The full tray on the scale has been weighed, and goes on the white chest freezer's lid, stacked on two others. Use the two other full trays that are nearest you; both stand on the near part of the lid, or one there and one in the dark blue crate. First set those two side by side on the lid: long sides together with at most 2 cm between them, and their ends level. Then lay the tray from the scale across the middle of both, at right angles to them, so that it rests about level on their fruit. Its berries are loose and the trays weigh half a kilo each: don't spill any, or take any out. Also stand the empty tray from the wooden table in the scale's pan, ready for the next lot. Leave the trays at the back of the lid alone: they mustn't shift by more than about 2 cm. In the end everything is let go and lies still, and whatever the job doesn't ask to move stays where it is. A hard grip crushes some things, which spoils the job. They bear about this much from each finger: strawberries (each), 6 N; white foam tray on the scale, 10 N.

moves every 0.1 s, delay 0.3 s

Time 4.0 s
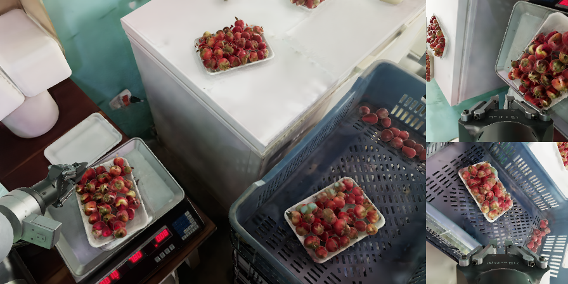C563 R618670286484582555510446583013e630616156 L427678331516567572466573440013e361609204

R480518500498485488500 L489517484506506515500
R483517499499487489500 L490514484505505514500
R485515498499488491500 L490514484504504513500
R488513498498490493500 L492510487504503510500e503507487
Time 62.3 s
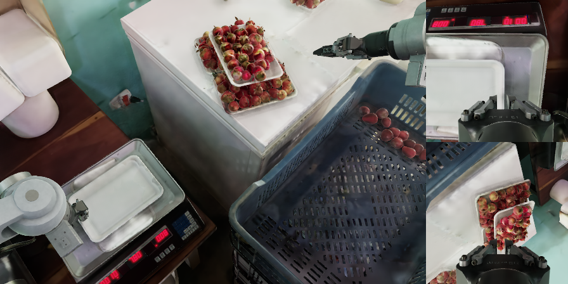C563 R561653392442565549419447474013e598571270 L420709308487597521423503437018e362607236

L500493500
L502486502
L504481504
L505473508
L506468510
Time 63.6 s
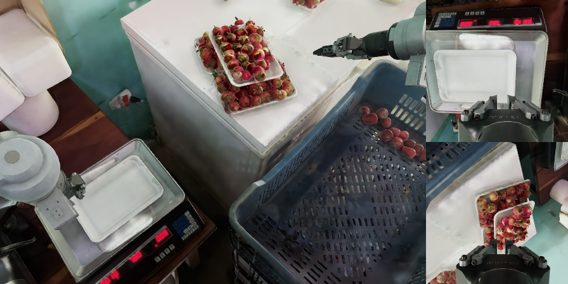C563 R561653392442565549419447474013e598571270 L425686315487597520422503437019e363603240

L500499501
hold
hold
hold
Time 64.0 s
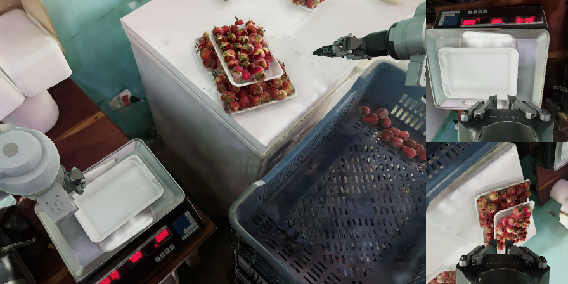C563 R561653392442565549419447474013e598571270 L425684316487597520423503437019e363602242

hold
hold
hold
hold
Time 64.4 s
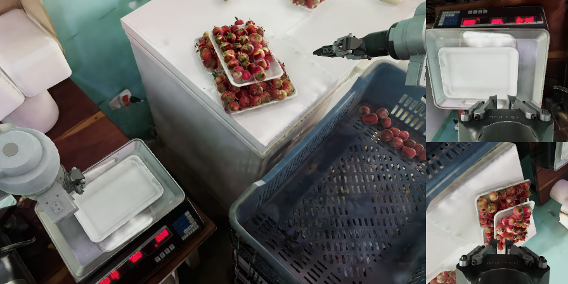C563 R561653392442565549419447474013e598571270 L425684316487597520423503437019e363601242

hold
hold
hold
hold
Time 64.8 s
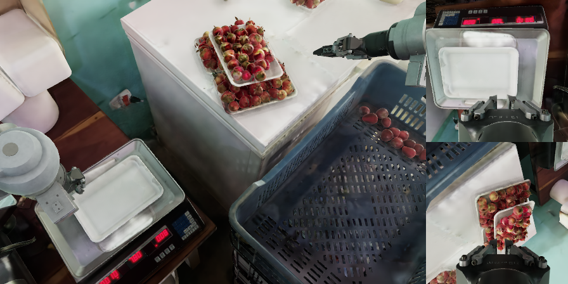C563 R561653392442565549419447474013e598571270 L425684316487597520423503437019e363601242

hold
hold
hold
hold
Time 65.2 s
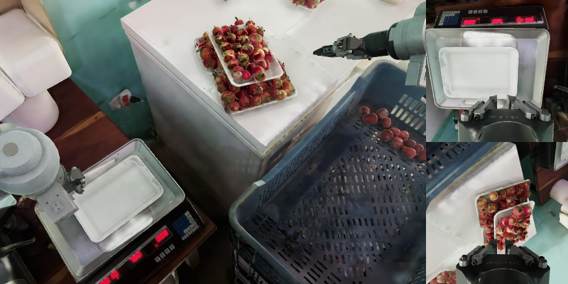C563 R561653392442565549419447474013e598571270 L425684316487597520423503437019e363601242

done
